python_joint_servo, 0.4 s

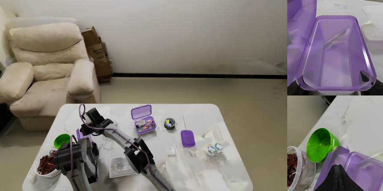R joints 47 154 139 -24 -28 24, 401 358 110, 11 83 -55, 65 -48 -59, 0. L joints 17 120 15 82 -8 -3, 348 330 24, 84 39 -38, 43 -90 0, 54. Camera -55 -18 911, 68 0 -73, 0 -100 0
right.servo_j([0.829, 2.692, 2.431, -0.419, -0.496, 0.422])
right.gripper.move(0.000)
left.servo_j([0.297, 2.098, 0.267, 1.440, -0.132, -0.052])
left.gripper.move(0.054)

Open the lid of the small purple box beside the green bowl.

right.servo_j([0.855, 2.758, 2.505, -0.401, -0.452, 0.472])
left.servo_j([0.290, 2.098, 0.267, 1.433, -0.134, -0.053])
left.gripper.move(0.045)
